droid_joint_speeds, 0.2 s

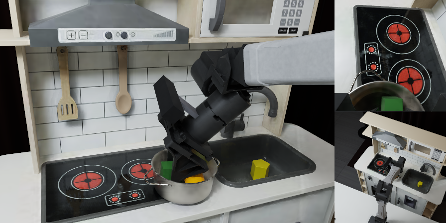R joints 1 101 84 -49 -36 -73, 405 73 91, 31 59 -74, 95 -23 22, 41. Camera -28 300 417, 83 -39 -39, -41 -91 5

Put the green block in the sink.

[0.00, 0.03, 0.04, -0.04, -0.02, -0.01, 0.45]
